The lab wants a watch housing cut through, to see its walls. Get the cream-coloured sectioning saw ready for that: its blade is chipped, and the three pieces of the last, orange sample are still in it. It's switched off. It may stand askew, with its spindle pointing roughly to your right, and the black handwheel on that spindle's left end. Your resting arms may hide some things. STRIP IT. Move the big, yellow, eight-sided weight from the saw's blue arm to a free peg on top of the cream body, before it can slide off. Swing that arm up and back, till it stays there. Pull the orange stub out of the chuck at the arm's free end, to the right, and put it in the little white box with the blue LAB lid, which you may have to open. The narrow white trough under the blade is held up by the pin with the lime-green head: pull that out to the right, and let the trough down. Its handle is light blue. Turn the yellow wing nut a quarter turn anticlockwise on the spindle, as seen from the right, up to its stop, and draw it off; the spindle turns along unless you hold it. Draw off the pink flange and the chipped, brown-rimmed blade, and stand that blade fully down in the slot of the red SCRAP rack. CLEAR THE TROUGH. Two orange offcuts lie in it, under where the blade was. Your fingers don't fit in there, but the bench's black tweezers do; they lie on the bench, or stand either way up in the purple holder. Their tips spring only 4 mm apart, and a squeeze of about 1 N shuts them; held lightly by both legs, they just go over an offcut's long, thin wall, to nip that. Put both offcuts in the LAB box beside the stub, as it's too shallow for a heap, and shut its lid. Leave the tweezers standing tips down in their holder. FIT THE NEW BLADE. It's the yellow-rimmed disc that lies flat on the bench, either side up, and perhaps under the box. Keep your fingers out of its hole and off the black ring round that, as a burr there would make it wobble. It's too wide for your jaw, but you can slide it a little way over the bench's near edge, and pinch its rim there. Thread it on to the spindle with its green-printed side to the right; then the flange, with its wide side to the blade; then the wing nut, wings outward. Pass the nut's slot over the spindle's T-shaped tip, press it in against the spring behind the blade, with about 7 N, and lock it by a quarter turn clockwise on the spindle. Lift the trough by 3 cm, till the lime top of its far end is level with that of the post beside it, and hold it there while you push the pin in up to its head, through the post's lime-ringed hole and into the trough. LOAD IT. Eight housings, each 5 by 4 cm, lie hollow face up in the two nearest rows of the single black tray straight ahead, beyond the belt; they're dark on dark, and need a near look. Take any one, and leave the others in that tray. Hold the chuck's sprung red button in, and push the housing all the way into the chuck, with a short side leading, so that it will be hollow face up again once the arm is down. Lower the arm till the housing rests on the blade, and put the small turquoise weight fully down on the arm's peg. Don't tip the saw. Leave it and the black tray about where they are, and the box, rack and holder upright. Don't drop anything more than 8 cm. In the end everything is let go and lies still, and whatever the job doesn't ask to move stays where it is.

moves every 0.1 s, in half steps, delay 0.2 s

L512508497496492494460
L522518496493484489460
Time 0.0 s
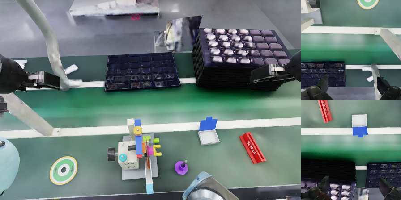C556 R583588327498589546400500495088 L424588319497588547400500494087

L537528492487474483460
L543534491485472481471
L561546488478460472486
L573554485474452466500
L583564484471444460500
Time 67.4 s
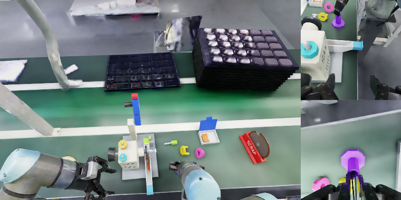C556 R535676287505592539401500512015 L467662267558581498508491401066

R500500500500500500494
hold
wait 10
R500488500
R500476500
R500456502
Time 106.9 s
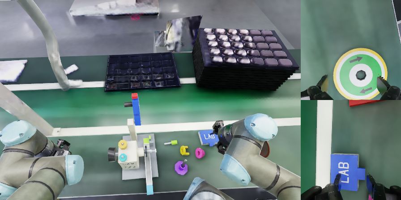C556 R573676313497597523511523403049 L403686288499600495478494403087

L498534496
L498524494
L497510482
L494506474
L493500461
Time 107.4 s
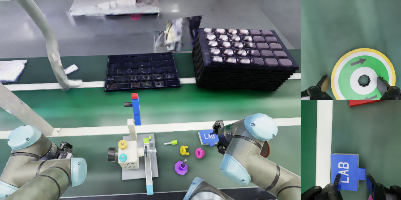C556 R573676313497597523511523403049 L403693287499600495479494402087

L491500459
L491500453
L489502455
L489500455
L489500455
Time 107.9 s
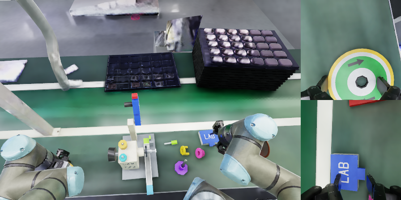C556 R573676313497597523511523403049 L401693278499600495479495402087

L489500455
L491502455
L491502459
L492500463
L496500478
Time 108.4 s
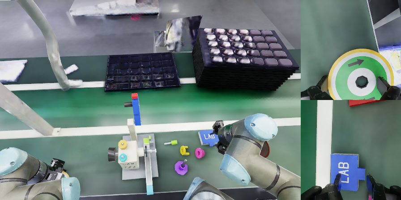C556 R573676313497597523511523403049 L399693268499600495479495402087

L499500490
hold
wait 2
R500498500500506502500 L500492502
R500494498498512506500 L502484506
R498486496493528512500 L495462508
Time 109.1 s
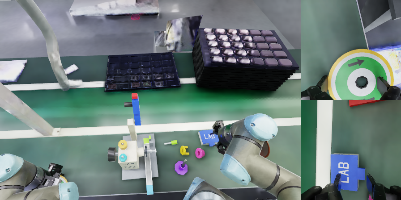C556 R573676313497597523510523403049 L399693266499600494479494402087

R497480492489538517500 L492448503506500498500
R495474490482554523500 L466444498522500496500
R495472488480562527500 L446452492537500492500
R495474488478570529494 L429460487549500489500
R493478485478570527494 L429464481553500488500
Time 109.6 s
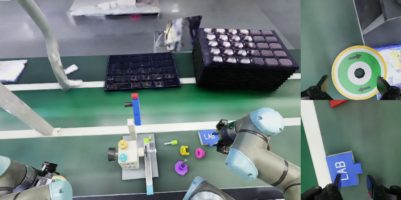C556 R572672311489598515476512404049 L394683266502600505479505402087

R493480485474572524494 L446480472557500486500
R493482485472570524500 L462492465557502486500
R493484487470570524500 L487510455559502486460
R491486485470570524500 L498518448559500486460
R491486487469570520500 L506526444563500486460
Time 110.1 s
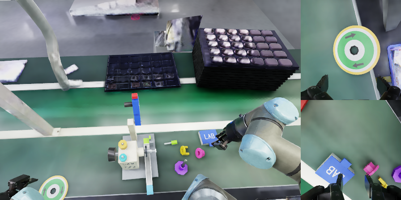C556 R570667308475597505429486431042 L383679259512588547481548414087

R491486485469570520500 L506526442565500486460
R491488487467568520500 L510526449569500485470
R491488487465570520500 L515524455569500485480
R491488489463568517500 L522524467569500485490
R491488489461568517500 L528524476569500485500
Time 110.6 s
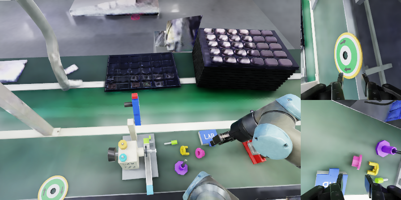C556 R568664305461592498409461484042 L386685247521551583489586450026

R491490491459566517500 L529522484563500486500
R491490491459566517500 L527520486557500488500
R491490491457564515500 L521514491541500491500
R491490491457564515500 L513512493528500494500
R492494493455560515500 L506506496512500497500
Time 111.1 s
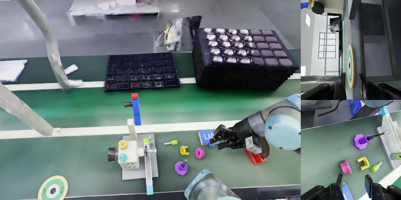C556 R566661302446584493425455548042 L392690243525504597500600496026

R492494495455558515500 L500504498
R492498495455554513500
R492498495457552513500
R494504498459548511500
R494506498459546513500
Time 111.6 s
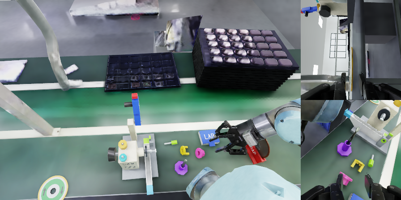C556 R564660301435576492455471585042 L393691243524500597501600500026

R494508500459542511500
R496508498461540511500
R496506500471530508500
R498504500482520505500
R498502500492508501500
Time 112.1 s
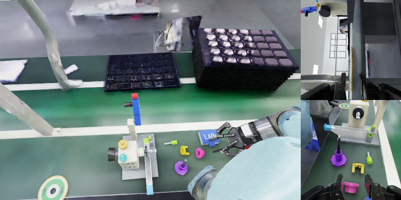C556 R563662301427567493488498599042 L392691243524500597501600500026

hold
hold
hold
L503500510
L506500522
L512498537
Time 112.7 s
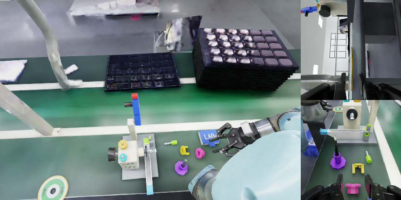C556 R563662301426567493490500600042 L392691243524500597500600500026

L511498541
L511498539
L508500535
L505498520
L501498510
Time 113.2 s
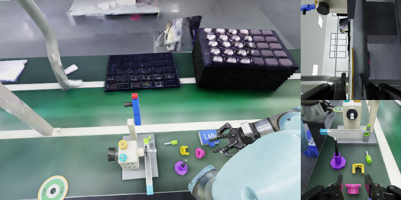C556 R563662301426567493490500600042 L395691252524500597501600500026

L500498500500500502474
L500498500500500502474
L500500500500500502475
L502500500500500500490
L502500500
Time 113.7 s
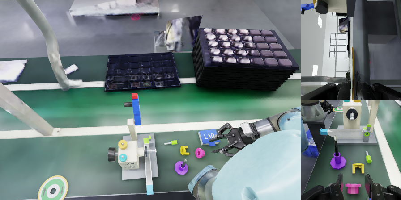C556 R563662301426567493490500600042 L395691253524500597500600500004

L500500500
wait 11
L500488500
L500474500
L506444502498506500496
L512424505496510500496
L533416512490532503496
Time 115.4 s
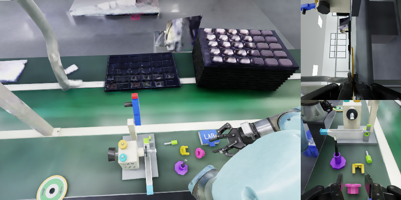C556 R563662301426567493490500600042 L395687253525500597500600500004

L551422520484548505496
L568432525474564506496
L574438525469564508496
L581448524465564512496
L585454524465562516496
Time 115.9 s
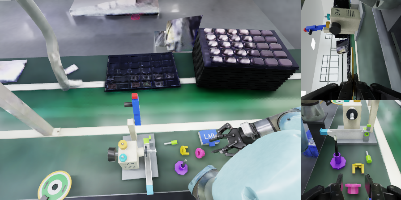C556 R563662301426567493490500600042 L406669257557515581495599486004

L591460522463560517496
L595462523463560519496
L599464517460560521496
L603464515460558523496
L610466510462556527496
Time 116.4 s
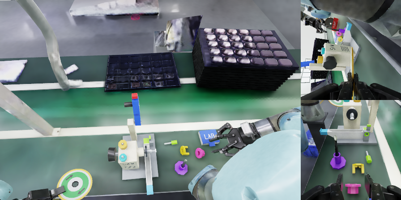C556 R563662301426567493490500600042 L426660262583542537470589466004

L614466510466556530496
L622466506471558536496
L628466505475558538496
L636462501481554543496
L638462499483548543496
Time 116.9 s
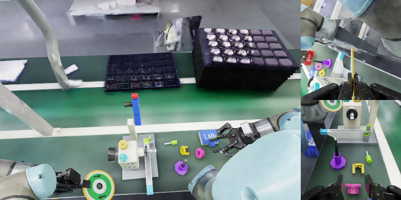C556 R563662301426567493490500600042 L456651264571568482430565469004

L640462504489540545496
L642464508493536546496
L643474516503528542496
L645480522513524539496
L636494535526514534496
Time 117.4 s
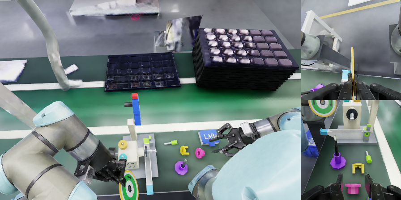C556 R563662301426567493490500600042 L484644265539584461408537488004

L625502545532508532496
L597518571540498529496
L580524590544492529496
L547528605546486527496
L529526606542484527496
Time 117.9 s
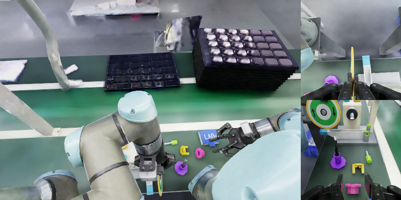C556 R563662301426567493490500600042 L509645278514598484401514499004

L502520586533486520496
L490514563523490514496
L478506529512496507496
L473504510506498502496
L480502499
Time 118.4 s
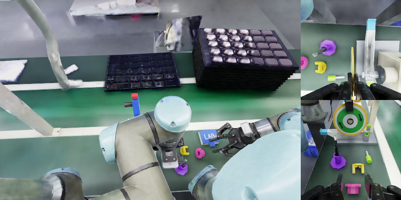C556 R563662301426567493490500600042 L510649295500600508400500492004

L490502501
hold
hold
hold
hold
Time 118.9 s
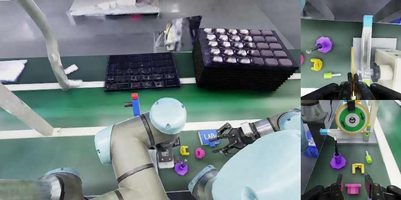C556 R563662301426567493490500600042 L508650295500600509400500491004

L490502499
L482502497
L478500497
L482500499
L488500499
L494500500
hold
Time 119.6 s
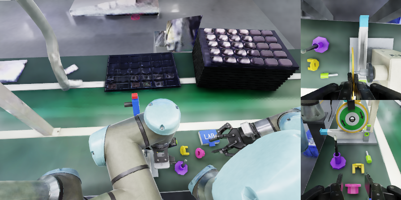C556 R563662301426567493490500600042 L505650295500600509400500491004

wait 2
L492498499
L486498499
L478500498
L478500497
L476500496
L478500497
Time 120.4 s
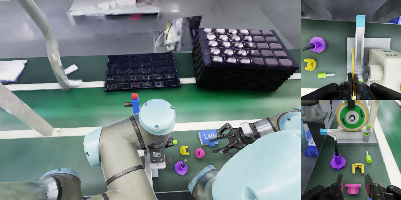C556 R563662301426567493490500600042 L501650294500600509400500491004

L478502498
L478500498
L486500499
L494500500
hold
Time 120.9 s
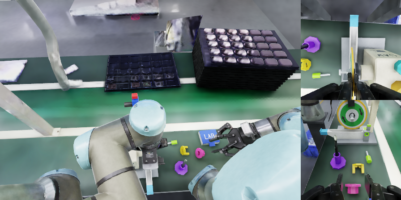C556 R563662301426567493490500600042 L497650294500600509400500491004

hold
R500512500500500496500 L500500500500500500518
R500522500501500492500 L500500500500500500518
R502548500501500482500 L500500500500500500518
R504562500504500474500 L500500500500500500507
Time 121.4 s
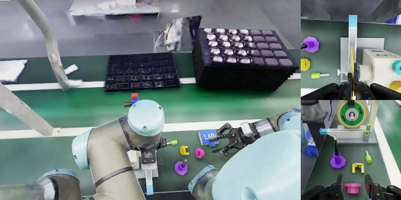C556 R563664301427568493491500600042 L497650294500600509400500491015

R504576500504500468500 L500488498
R504574500504500468500 L500476498
R504560500502500476500 L496450496496496500500
R502542498501500482500 L494434494494492500500
R502520498501500492500 L481434491482476499500
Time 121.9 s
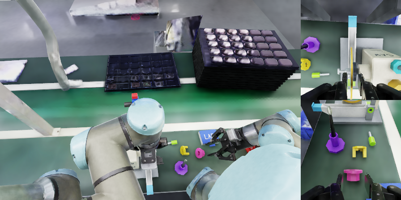C556 R564679301444582495491500600042 L497646294499600509400500491022

R500508498 L469448490474462500500
L447460488460446499500
L435464486456442501500
L421472485452438501500
L419478484452436501500
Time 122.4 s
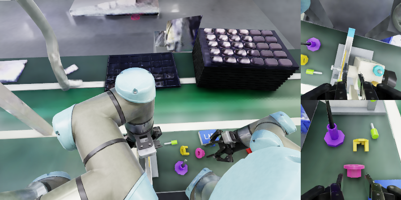C556 R564681301446584495491500600042 L488634291500599486408495462022

L421486489454438501500
L426490493458440503500
L442496500464454504540
L456500505470462504540
L463504512468464504540
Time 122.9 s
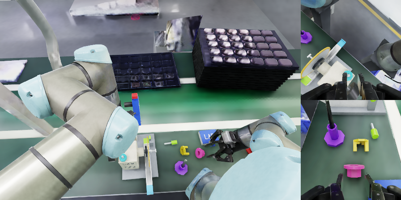C556 R564681301446584495491500600042 L471631289513589456434474430023

L459508513462460503531
L456516523452454505518
L456524529446450504506
L459536535439448508500
L461542537437450508500
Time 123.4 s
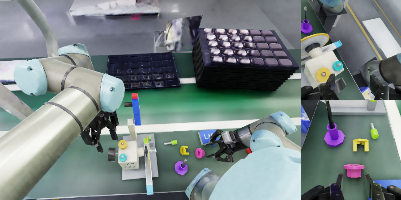C556 R564681301446584495491500600042 L462634293528572436459449425066

L465550538437452510500
L469554536437452510500
L476558522437452508500
L483558515435452506500
L494558500436456504500
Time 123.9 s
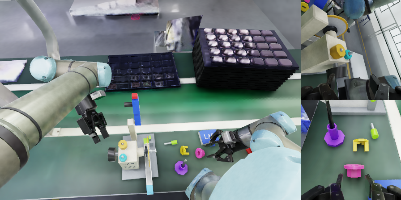C556 R564681301446584495491500600042 L454645300552539424489415449066

L501558492434460501500
L509550481440468500500
L512542477446472500500
L511528481462482499500
L507520488474488500500
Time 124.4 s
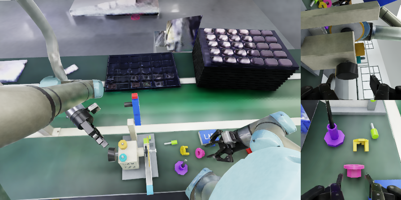C556 R564681301446584495491500600042 L454657298573505432499400492066

L502510496488494499500
L502504496494498500500
hold
hold
hold
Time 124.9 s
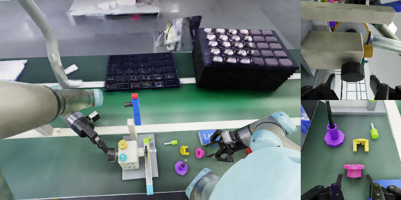C556 R564681301446584495491500600042 L455660297577497436499400504066

hold
R494508502
R490514501
R480530501
R474538498498502500500
R474536498
R480526499
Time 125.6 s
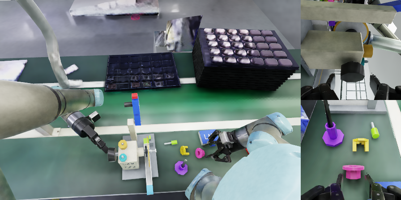C556 R562685301447584495491500600042 L455660296577497436499400504066

R490514499
R494508498
R498502498500500500460
R498500498500500500460
R500500500500500500461
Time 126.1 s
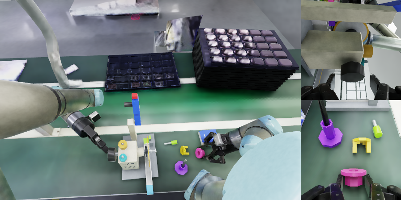C556 R559689301447584495491501600040 L455660296577497436499400504066

R500500500500500500470
R500500500500500500470
R500500500500500500470
hold
R500488500
R500476500
R488454501500500496490
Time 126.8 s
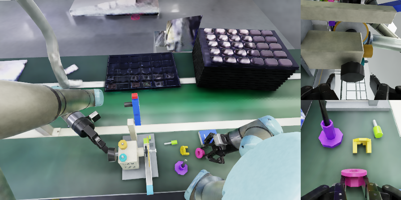C556 R559688301447584495491501600031 L455660296577497436499400504066

R476444502501500492490
R446432504503500482490
R425428507504500476490
R396424503504500470490
R386422500502500468490
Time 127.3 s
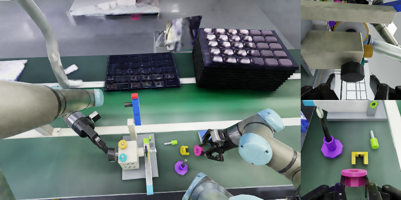C556 R549674301457590496491500600031 L455660296577497436499400504066

R370436489502500466490
R365448483502498466490
R375470475502498472490
R393480477502498476490
R427490481501500484490
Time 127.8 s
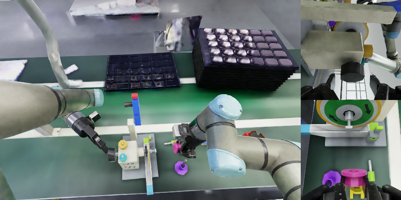C556 R523662299478598497490501600031 L455660296577497436499400504066

R449492486501500490490
R480496495
R490498499
hold
hold
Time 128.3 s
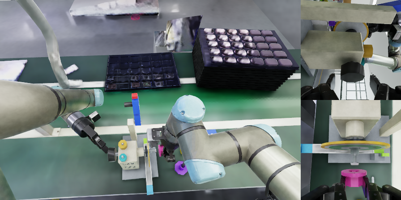C556 R513661296486599497490501600031 L455660296577497436499400504066

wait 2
R492500499502502500490
R486500499
R482500499
R486502499500502500490
R492500499
hold
